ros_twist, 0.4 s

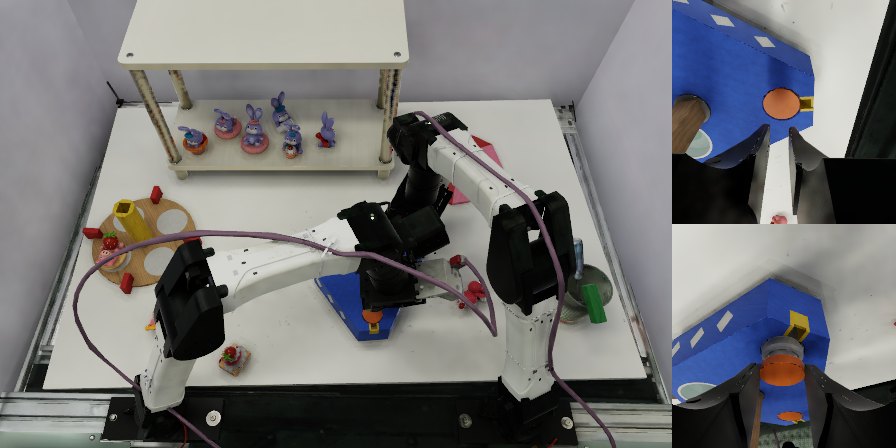R 321 -128 98, -1 -1 -100, -48 -88 1, 35. L 174 -67 121, 3 -24 -97, -100 -2 -2, 16. Camera -178 -6 942, 53 1 -85, 1 -100 -1

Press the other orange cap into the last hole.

right_twist: {linear: {x: 0.003, y: 0.001, z: -0.029}, angular: {x: -0.02, y: 0.07, z: 0.00}}
right_gripper: {position: 0.024}
left_twist: {linear: {x: 0.001, y: -0.002, z: 0.000}, angular: {x: -0.01, y: 0.00, z: 0.00}}
left_gripper: {position: 0.016}
